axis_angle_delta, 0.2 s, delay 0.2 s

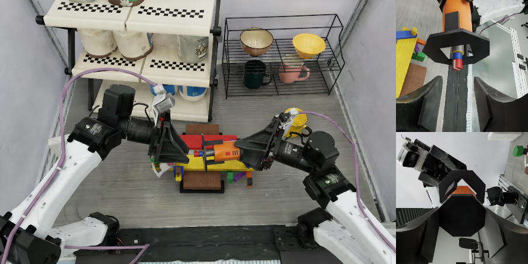R 165 -82 297, 42 91 -1, 0 -1 -100, 58. L 155 56 307, -9 -96 -26, -86 -6 50, 43. Camera -193 21 953, 53 0 -85, -2 -100 -1

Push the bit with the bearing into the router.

right position: 0.0 0.0 0.0; gripper: 1.8
left position: 0.0 1.6 0.1; rotation: 0.89 0.34 0.29 0.6; gripper: 7.0
